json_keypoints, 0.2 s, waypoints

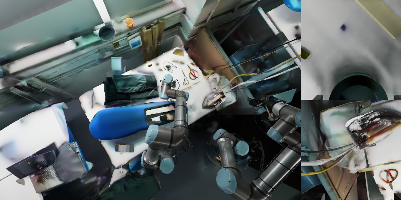R 375 -367 426, 49 -2 -87, 0 100 -2, 88. L 653 154 16, 0 0 -100, -87 50 0, 88. Camera 391 354 1364, 12 -3 -99, -22 -98 0
{"right": {"points": [315.8, -364.6, 530.1, 374.6, -420.3, 426.6, 374.7, -312.8, 424.6]}, "left": {"points": [652.8, 154.0, 135.6, 605.9, 180.6, 15.6, 699.3, 127.0, 15.5]}}

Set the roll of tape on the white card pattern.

{"left": {"points": [652.6, 154.6, 130.5, 605.0, 181.6, 10.9, 698.3, 128.0, 10.1]}}
